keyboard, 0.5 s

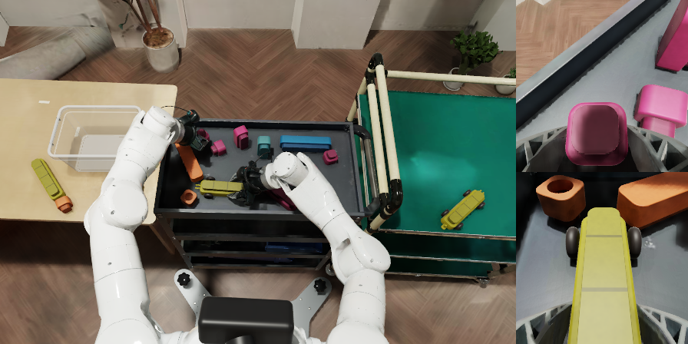R -55 1104 497, -73 68 6, 7 -1 100, 42. L -168 1064 671, 39 83 40, 70 1 -71, 41. Camera 1199, 2 89 45, 100 -3 0

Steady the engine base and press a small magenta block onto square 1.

R> x42 L> d7 r34 s47 e15 x41
